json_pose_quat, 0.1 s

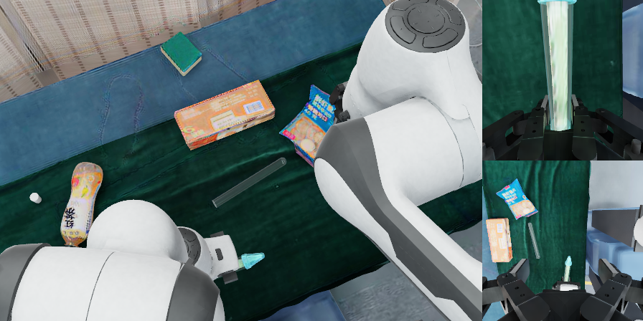R 330 -250 495, -1 0 -100, -100 0 1, 85. L 312 33 76, -1 0 -100, -100 9 1, 24. Camera 139 6 1252, 30 -13 -94, -39 -92 0
{"right": {"position": [0.330, -0.250, 0.495], "rotation": [0.002, 0.706, -0.708, -0.004], "gripper": 0.085}, "left": {"position": [0.312, 0.033, 0.076], "rotation": [0.006, 0.675, -0.738, -0.003], "gripper": 0.024}}

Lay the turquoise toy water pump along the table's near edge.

{"left": {"position": [0.283, 0.046, 0.070], "rotation": [0.002, 0.688, -0.726, 0.001], "gripper": 0.000}}
